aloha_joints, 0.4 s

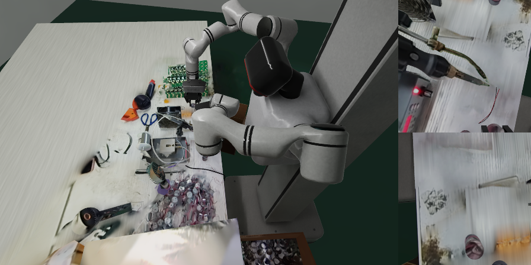R joints 25 66 -126 -89 -107 -72 120, 273 -356 58, 0 1 -100, 100 -4 0, 23. L joints -94 -113 158 83 109 60 -218, 194 -90 63, 5 -17 -98, -96 -29 0, 23. Camera 265 493 924, -2 -61 -79, -100 3 0
[-1.632, -1.973, 2.749, 1.455, 1.895, 1.047, -3.802, 0.36, 0.429, 1.143, -2.207, -1.558, -1.870, -1.254, 2.087, 0.36]

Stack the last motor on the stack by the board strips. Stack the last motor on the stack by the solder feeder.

[-1.608, -1.886, 2.741, 1.505, 1.865, 1.052, -3.758, 0.00, 0.405, 1.103, -2.201, -1.714, -1.891, -1.286, 2.204, 0.00]
